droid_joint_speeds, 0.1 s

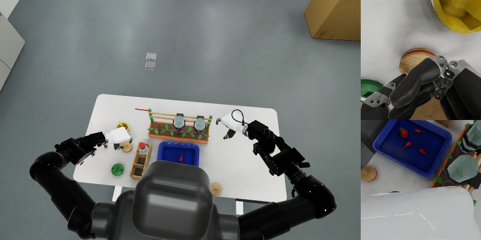R joints 78 -66 11 99 -84 24 3, 414 -206 249, -20 43 -88, 88 47 3, 66, tips -37 117 193, -32 202 194, -41 131 146, -61 134 136, -82 139 129. L joints -58 47 12 -68 106 18 -21, 383 275 33, -29 -28 -92, 69 -72 1, 39, tips 52 106 186, 56 181 197, 56 125 144, 76 130 135, 97 134 126. Camera -5 -34 1180, 44 2 -90, 8 -100 2

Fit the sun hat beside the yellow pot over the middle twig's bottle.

[0.00, 0.00, 0.00, 0.00, 0.00, 0.00, 0.00, 0.24, 0.000, 0.000, 0.000, 0.000, 0.000, 0.000, 0.000, 0.000, 0.000, 0.000, 0.000, 0.000, 0.000, 0.000, 0.000, -0.01, -0.01, 0.01, 0.00, 0.02, -0.02, 0.07, 1.00, 0.005, 0.089, -0.005, 0.005, -0.133, -0.010, 0.000, 0.000, 0.000, 0.000, 0.000, 0.000, 0.000, 0.000, 0.000]
